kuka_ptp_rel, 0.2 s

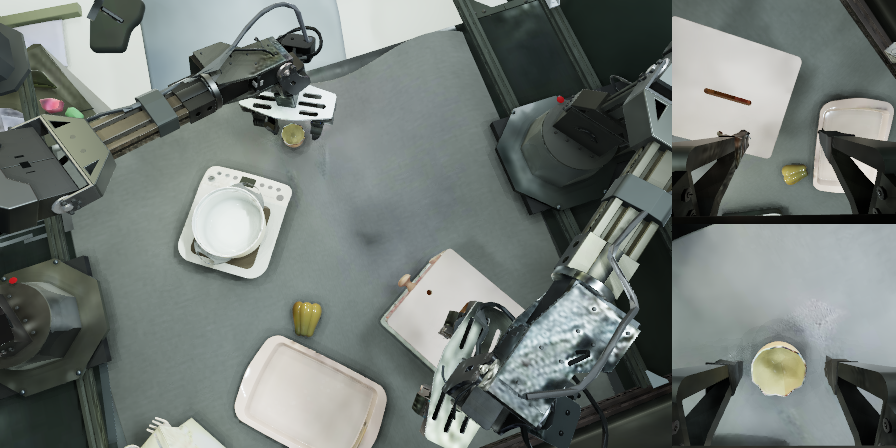R joints 21 40 -23 0 71 -38, -187 31 35, -1 3 -100, 51 86 2, 62. L joints 34 17 -13 0 86 -103, 241 98 183, 0 -1 -100, 72 -69 1, 60. Camera 150 -3 756, -21 6 -98, 33 95 -1

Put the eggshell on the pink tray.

R: PTP_REL {A1 -0.04, A2 -0.13, A3 0.30, A4 0.00, A5 -0.18, A6 -0.04}
R: GRIP(62.0)
L: GRIP(60.5)
